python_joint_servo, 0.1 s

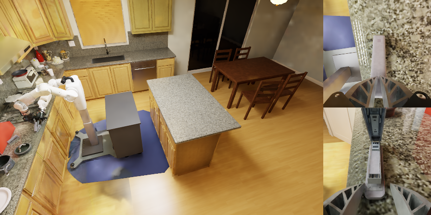R joints -4 -79 -24 -76 83 3 14, 452 256 8, 13 85 -50, 99 -15 0, 38. L joints -51 -68 86 -79 116 7 63, 460 315 103, 1 0 -100, 99 -11 1, 4. Camera -608 2021 1444, -22 -74 -64, -96 28 0
right.servo_j([-0.066, -1.374, -0.424, -1.321, 1.450, 0.061, 0.248])
right.gripper.move(0.038)
left.servo_j([-0.886, -1.190, 1.499, -1.376, 2.027, 0.129, 1.101])
left.gripper.move(0.004)

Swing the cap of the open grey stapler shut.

right.servo_j([-0.053, -1.329, -0.429, -1.371, 1.441, 0.054, 0.251])
right.gripper.move(0.049)
left.servo_j([-0.860, -1.218, 1.475, -1.430, 2.013, 0.086, 1.042])
